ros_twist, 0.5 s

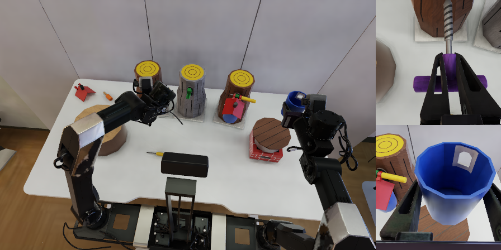R 327 -322 306, 97 2 -24, 2 -100 1, 63. L 364 160 189, 70 18 -69, 24 -97 0, 14. Camera -154 -17 865, 55 4 -83, 10 -99 3

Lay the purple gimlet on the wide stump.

right_twist: {linear: {x: 0.000, y: 0.000, z: 0.000}, angular: {x: 0.00, y: 0.00, z: 0.00}}
right_gripper: {position: 0.022}
left_twist: {linear: {x: -0.017, y: 0.070, z: -0.013}, angular: {x: 0.06, y: -0.05, z: 0.30}}
left_gripper: {position: 0.000}
